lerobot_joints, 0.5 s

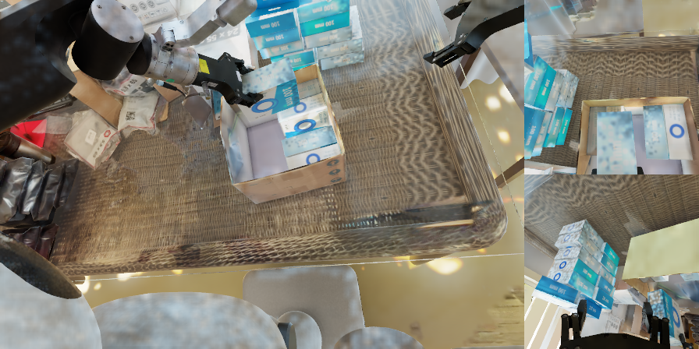R joints 134 82 -116 -85 -142 -29 -74, 470 -397 319, 47 44 -77, -83 51 -22, 69. L joints -125 18 112 -87 -91 46 -23, 468 -74 299, 29 -46 -84, -95 -20 -22, 45. Camera 107 -211 718, 37 25 -89, -2 -96 -28
{"right_j1.pos": 133.7, "right_j2.pos": 81.8, "right_j3.pos": -115.9, "right_j4.pos": -84.5, "right_j5.pos": -142.5, "right_j6.pos": -29.5, "right_j7.pos": -73.7, "right_grip.pos": 100, "left_j1.pos": -125.4, "left_j2.pos": 17.9, "left_j3.pos": 112.5, "left_j4.pos": -87.3, "left_j5.pos": -91.2, "left_j6.pos": 46.0, "left_j7.pos": -22.6, "left_grip.pos": 65}

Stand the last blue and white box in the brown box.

{"right_j1.pos": 133.7, "right_j2.pos": 81.8, "right_j3.pos": -115.9, "right_j4.pos": -84.5, "right_j5.pos": -142.5, "right_j6.pos": -29.5, "right_j7.pos": -73.7, "right_grip.pos": 100, "left_j1.pos": -126.3, "left_j2.pos": 9.7, "left_j3.pos": 110.8, "left_j4.pos": -88.2, "left_j5.pos": -97.5, "left_j6.pos": 51.8, "left_j7.pos": -14.2, "left_grip.pos": 0}
